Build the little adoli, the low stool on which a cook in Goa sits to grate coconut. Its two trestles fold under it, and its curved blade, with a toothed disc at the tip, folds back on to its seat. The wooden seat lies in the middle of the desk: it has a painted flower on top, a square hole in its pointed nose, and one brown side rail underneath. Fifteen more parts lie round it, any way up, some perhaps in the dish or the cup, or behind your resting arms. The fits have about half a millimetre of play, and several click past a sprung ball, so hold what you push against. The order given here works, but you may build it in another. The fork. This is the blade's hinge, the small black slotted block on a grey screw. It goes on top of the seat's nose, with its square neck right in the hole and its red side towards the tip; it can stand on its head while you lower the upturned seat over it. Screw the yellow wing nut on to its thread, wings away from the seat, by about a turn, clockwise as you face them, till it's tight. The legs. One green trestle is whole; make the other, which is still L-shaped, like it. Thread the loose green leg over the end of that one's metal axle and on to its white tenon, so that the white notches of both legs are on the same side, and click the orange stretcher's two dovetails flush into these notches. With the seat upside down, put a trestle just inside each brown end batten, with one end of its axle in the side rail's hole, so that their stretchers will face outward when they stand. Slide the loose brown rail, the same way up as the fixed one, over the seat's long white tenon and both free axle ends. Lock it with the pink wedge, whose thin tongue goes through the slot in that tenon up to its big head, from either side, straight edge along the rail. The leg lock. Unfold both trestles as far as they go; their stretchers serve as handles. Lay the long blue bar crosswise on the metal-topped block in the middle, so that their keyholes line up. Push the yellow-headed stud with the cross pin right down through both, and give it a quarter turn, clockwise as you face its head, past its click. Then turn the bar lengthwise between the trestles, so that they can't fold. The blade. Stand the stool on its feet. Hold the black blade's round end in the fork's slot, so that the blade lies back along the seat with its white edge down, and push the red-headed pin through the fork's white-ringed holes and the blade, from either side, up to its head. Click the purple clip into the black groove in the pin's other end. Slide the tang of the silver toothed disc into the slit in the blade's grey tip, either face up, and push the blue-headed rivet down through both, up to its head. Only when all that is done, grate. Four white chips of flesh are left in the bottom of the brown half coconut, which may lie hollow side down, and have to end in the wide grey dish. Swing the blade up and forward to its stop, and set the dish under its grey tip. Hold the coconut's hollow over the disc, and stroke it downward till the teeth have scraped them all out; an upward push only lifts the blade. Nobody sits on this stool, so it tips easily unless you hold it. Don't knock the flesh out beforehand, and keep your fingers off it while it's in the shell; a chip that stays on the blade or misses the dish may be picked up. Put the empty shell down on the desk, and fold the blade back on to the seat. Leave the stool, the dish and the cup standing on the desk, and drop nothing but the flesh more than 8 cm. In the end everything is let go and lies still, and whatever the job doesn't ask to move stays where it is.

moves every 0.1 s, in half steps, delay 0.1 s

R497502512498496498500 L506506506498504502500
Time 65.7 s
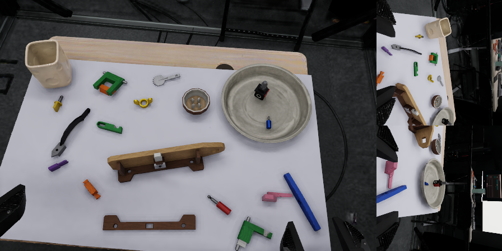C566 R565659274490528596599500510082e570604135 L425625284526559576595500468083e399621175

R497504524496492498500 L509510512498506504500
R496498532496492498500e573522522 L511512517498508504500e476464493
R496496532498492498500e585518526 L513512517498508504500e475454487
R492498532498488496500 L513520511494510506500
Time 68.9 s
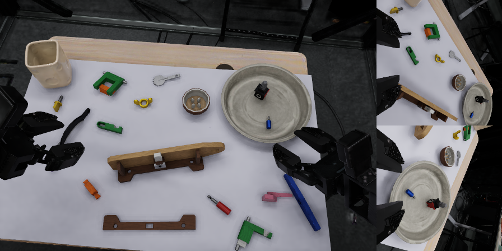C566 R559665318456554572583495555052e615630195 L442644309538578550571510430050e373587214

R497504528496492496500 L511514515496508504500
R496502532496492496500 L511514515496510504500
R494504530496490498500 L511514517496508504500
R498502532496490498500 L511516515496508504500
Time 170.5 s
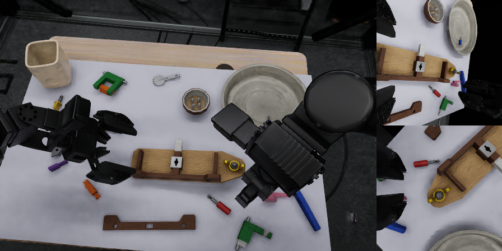C566 R537663283500600501574500567025e604565267 L476663305578562502507494400082e379582244

R507512474498486500513 L496496506496484502460
R507512472498486502510 L494494506496484502463
R509512470500486502505 L496492506496484500478
R507510474500488500500 L496494508496486500493
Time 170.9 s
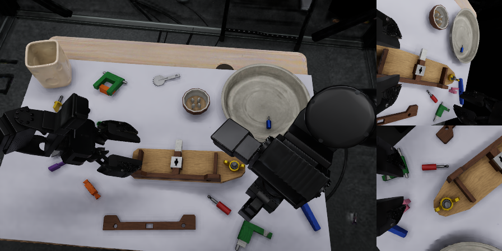C566 R539666279499600501567500574036e605566266 L475663306577563508518491402045e378582241

R505510472498488500500 L496496506496486500500
R507510474498486502500 L494496508496484502500
R509512470498486502500 L494496506494484502500
R507512470498486502500 L496494506496484500500
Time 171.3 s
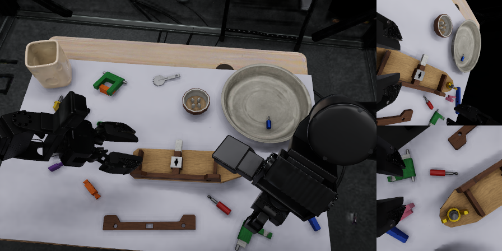C566 R541668273499600501558500581037e607568265 L474663307575564515530487406042e377582239

R505510474498488500500 L496494506498486500500
R507510476500490500500 L494496504496486502500
R509512474500488500500 L494498506494484502500
R510512468498486502500 L496498508496484500500
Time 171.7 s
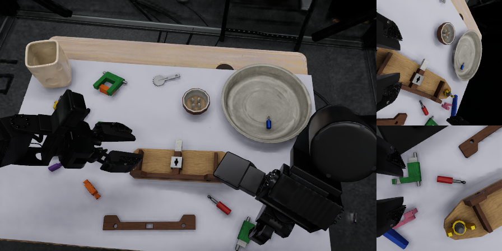C566 R542670269499600501552500586037e609570264 L473662308573565520539485409042e377582237

R507512470498484502500 L494498508496484502500
R505510474498488500500 L494498504496488502500
R503504484 L494496508494478502500
R502502496 L489498511490466501500
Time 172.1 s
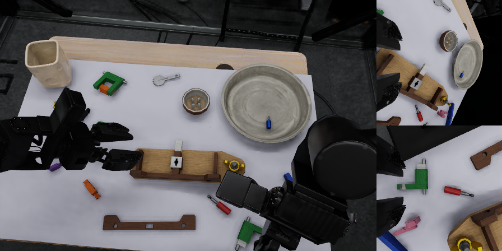C566 R544672264499600500543500590037e610572263 L472662310569567528552481417042e376582236

L490496509488464501500
L487496511488464501500
L489496511488464501500
L487498511488464501500
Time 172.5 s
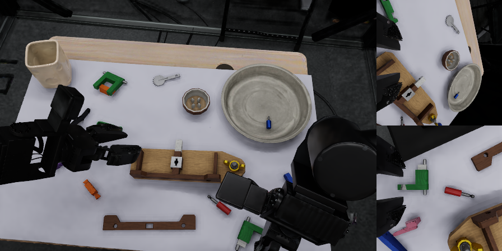C566 R544672265499600500543500590037e610572263 L469662312560570538571476433042e376582235

L490498509488466501500
L491496512488464501500
L491498512488464501500
L492498510488466501500
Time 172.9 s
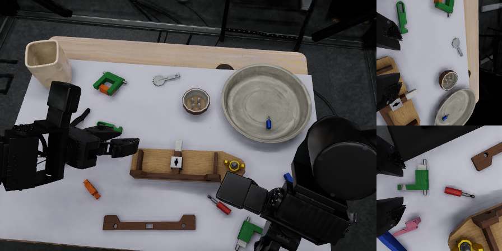C566 R544672264499600500543501590037e610572263 L466662315546576547588472461042e376582236

L492498510488464501500
L494498510488464501500
L494500508488466501500
L494500510488466501500
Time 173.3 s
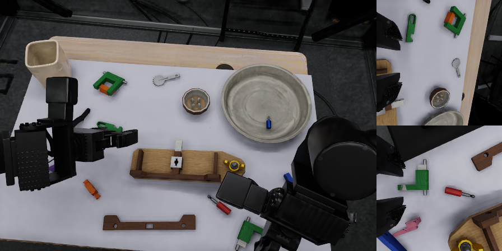C566 R544672264499600500543501590037e610572263 L463662317533580550594471485042e377581239

L492498510488464501500
L492498510488464501500
L494500508488464501500
L494500510488464501500
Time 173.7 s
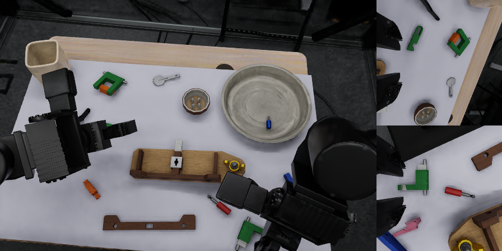C566 R544672264499600500543501590037e610572263 L461663320518585549595472514042e380581244

L494500508488466501500
L494498510488466501500
L494498510488464501500
L491498512488464501500
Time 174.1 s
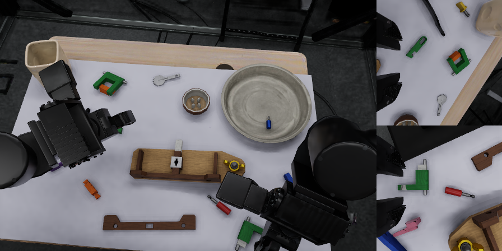C566 R544672264499600500543501590037e610572263 L458663322502590543586477544042e385581253

L491500512488464501500
L491500512488464503500
L493498512488464503500
L493498512490464501500
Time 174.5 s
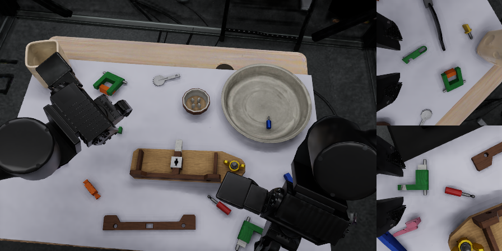C566 R544672264499600500543501590037e610572263 L455663324490594533572484568042e391582262

L491500514490464501500
L489504511488464501500
L491504512488464501500
L491506512488464501500e540494536
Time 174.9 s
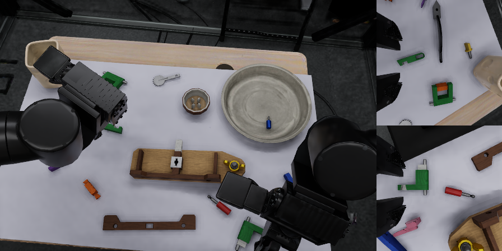C566 R544672264499600500543501590037e610572263 L453663326482596523554490584042e397582268

L491506512488464501500e540494534
L489504513490464503500
L496504508494480502500
L502508502498494500500
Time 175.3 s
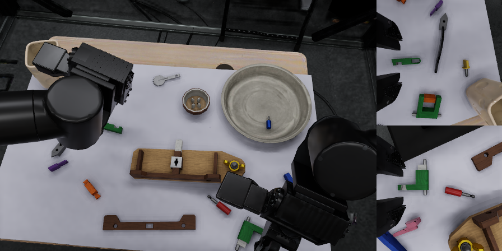C566 R544672264499600500543501590037e610572263 L451665328476597510531498595042e404582274

L500512500
L500514500498498500500
L500512500
L502510500500498500500
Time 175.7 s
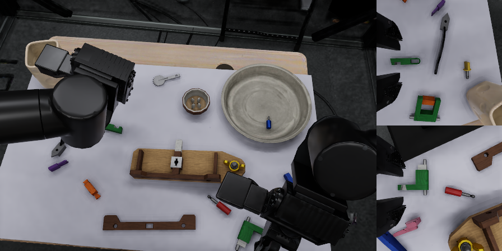C566 R544672264499600500543501590037e610572263 L451667328476597508530499595042e405583275

L502510500
L500508500500498500500
L500508502
L500508502498498500500
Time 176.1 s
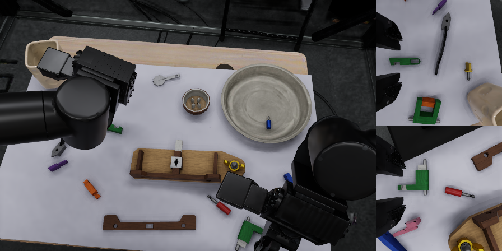C566 R544672264499600500543501590037e610572263 L451669328476597508528499596042e406584275

L500508500
L502508500
L502508500500498500500
L502508500
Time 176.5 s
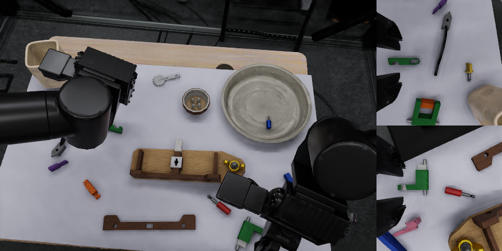C566 R544672264499600500543501590037e610572263 L451671328475597507527500596042e407585276

L502508500
L500508500
L500506500500498500500
L500506500
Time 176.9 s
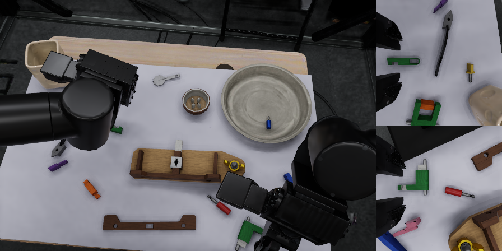C566 R544672264499600500543501590037e610572263 L450672328475597507526500596042e407586276

Le500512498
hold
hold
hold
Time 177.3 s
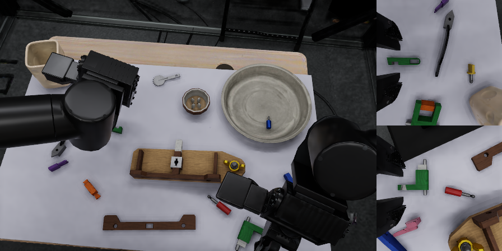C566 R544672264499600500543501590037e610572263 L451673328475597507526500597042e407587276

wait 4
R500514500500500500491
R498524500500500500491
R498526498500500500493
R498520500
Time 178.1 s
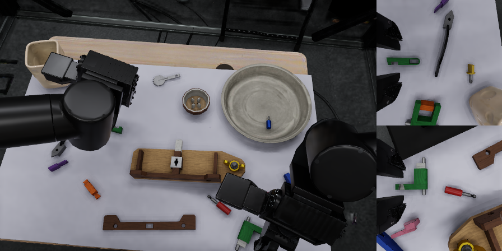C566 R544676265499600501543500590030e610574264 L451673328475597507526500597042e407587276

R498516498
R498514500
R498516500
R498516500
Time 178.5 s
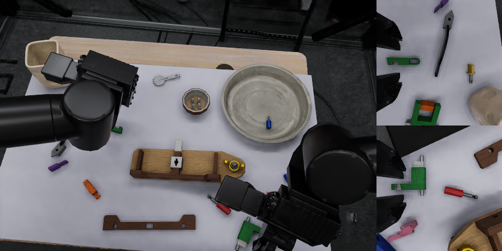C566 R544679265499600501543500590029e610576264 L451673328475597507526500597042e407587276

R498514498
R498508500
hold
hold
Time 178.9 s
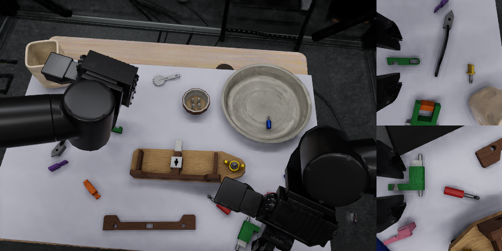C566 R544681265499600500543500590029e609578264 L451673328475597507526500597042e407587276

hold
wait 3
R500500500500500500471
R500500500500500500471
R500500500500500500479
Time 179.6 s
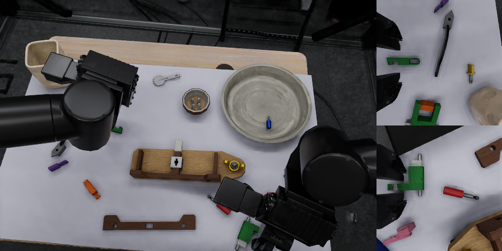C566 R544681265499600500543500590017e609578264 L451673328475597507526500597042e407587276

R500500500500500500490
R500500500500500500490
R500500500500500500490
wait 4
L498506500500500500490
L496512502500500500490
L494514502500500500492
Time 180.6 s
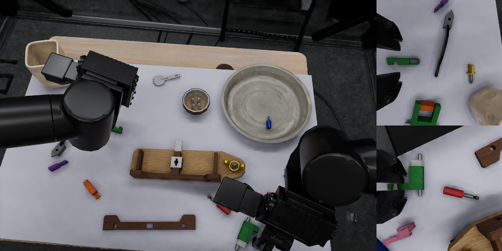C566 R544681265499600500543500590012e609578264 L451674328475597507526500597037e407588276

L496514502
L496512500
L496512500500500502500
L498510500
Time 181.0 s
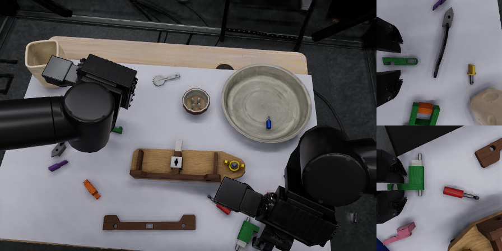C566 R544681265499600500543500590012e609578264 L449676329475597507526500597032e407589275

L498510500
L498510500
L498510500
L498510500
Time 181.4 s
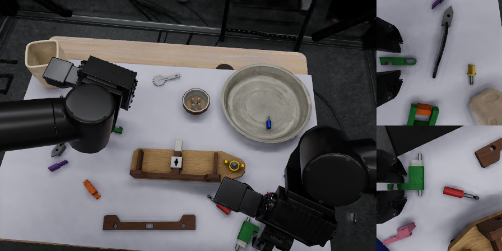C566 R544681265499600500543500590012e609578264 L449677329475597507526500597032e407590275

L498510500
L500510500
L500510500
L500510500
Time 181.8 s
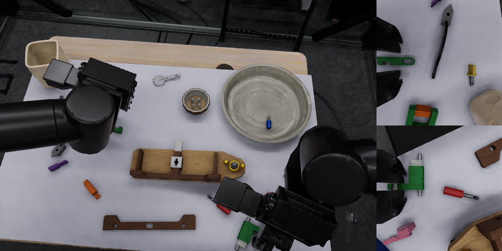C566 R544681265499600500543500590012e609578264 L448679329475596507526500597032e407590275

L500510498
L500510498
L500508500
L500506500
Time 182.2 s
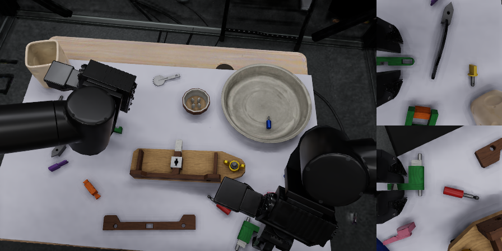C566 R544681265499600500543500590012e609578264 L448681329475596507526500597032e407591275

L502504498
L502502498
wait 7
L502502500
L504502498
hold
hold
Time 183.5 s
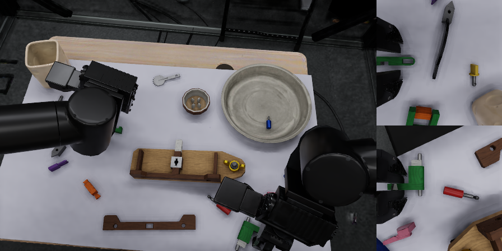C566 R544681265499600500543500590012e609578264 L449681329475596507526500596032e408592275

hold
hold
L498500500500498502468
L498500500500500502468
L500500502500500500477
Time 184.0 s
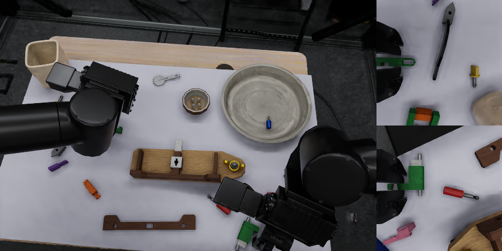C566 R544681265499600500543500590012e609578264 L449681329474596506526500597019e408591275

L500498502500500500485
L498498502500500500485
L498498502500500500485
L500498502
L498498502
L498498502
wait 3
R493468514496506506490 L510468501504506496490
R485436527493514512490 L520438497508514492490
R477432559493522518490 L538432496515522489490
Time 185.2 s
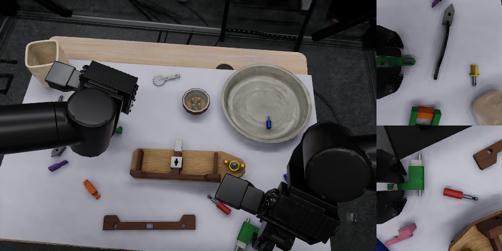C566 R542675266495600497547506588012e610576263 L450676328477597510530498595016e406590274

R471444567491526522490 L546444494517528487490
R479462555493520516490 L538464492513524489490
R486476537496514510490 L522474495508514492490
R491484526496510508490 L518480497506510494490
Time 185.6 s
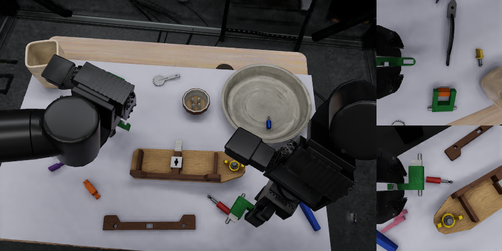C566 R538667275483598492557516581012e613572261 L457668327485597520543488589016e401586271

R489484525496510508490 L520478499506512494490
R491484528496512508490 L520478499506512494490
R491486520496508506490 L514484499506508494490
R491488520496508508490 L514484499506508494490
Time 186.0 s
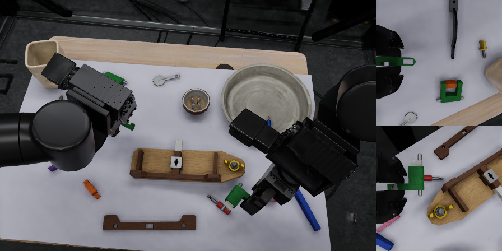C566 R535664280477597490561522576012e613572261 L461665326491596525549483585016e398585269

R489486521496510510490e502510498 L516482497506510494490
R491486528496512508490 L520478497508512494490
R489486525494510508490 L520478497508512494490
R487486525496510510490 L520480497506512494490
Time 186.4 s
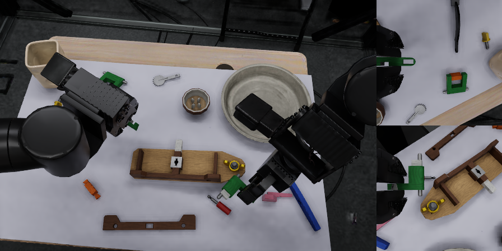C566 R533662284471595489565528571012e613573261 L464662325496595530555477580016e396585267

R493492518498508506490 L512486499504508496490
R493492518496508506490 L512484499506508496490
R489490519494510508490 L518480499506510494490
R487488525496512510490 L520478497506512492490
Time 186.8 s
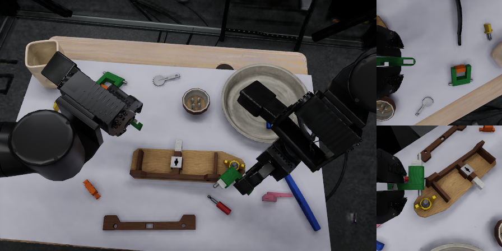C566 R531659289465593487568535565012e612573261 L468658324502594534560472575016e394584265

R487488525496512510490 L520478497508512492490
R487486525494510510490 L520478495508512494490
R493492518496506506490 L512486499504508496490
R493492516498508506490 L512484501504508496490e493510490
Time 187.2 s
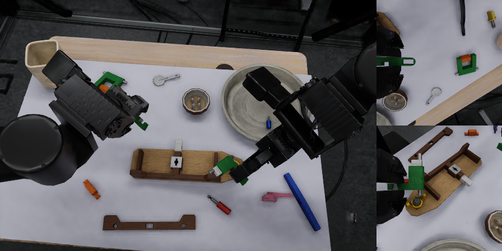C566 R529657293459590487570541559012e612574262 L471655324508592537564467569016e392584263

R489490519496510508490 L516482499506510494490e491512488
R487488525494512510490 L520480495506510494490
R487488525494510510490 L520480493506512494490
R489488525494510510490 L520478497508512494490
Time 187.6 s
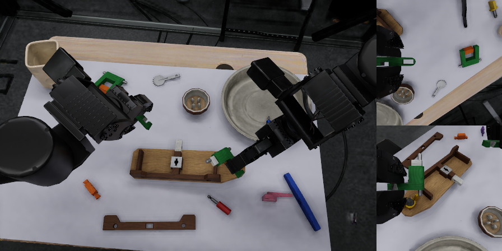C566 R526655297452587487571547552012e611574263 L475651323515590540568461562016e390584261

R493492516498508506490 L510486499504506496490
R493492516498508506490 L512486499504508496490
R489490519494508508490 L518482497506510494490
R487488527494510510490 L520478497508512492490
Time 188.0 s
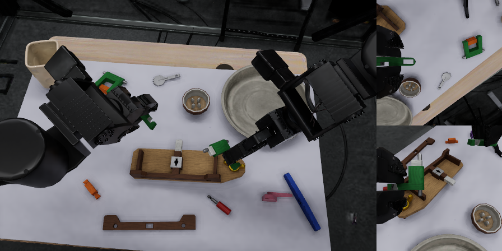C566 R525654301448584487571552547012e611575263 L478649322519589542571458557016e389584259

R487488525496512510490 L520478495508512492490
R489488525496512510490 L518478497506512494490
R493492516496508506490 L512484499504508496490
R493492516496508506490 L510484499504506496490
